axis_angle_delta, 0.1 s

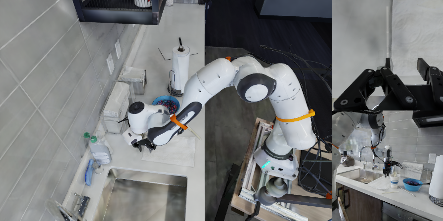R 593 286 207, -3 -1 -100, -94 -33 3, 50. Camera 245 708 1157, 31 -58 -76, -88 -47 0

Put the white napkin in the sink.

position: 1.0 0.6 -1.7; rotation: 0.15 -0.94 0.30 1.7; gripper: 5.0
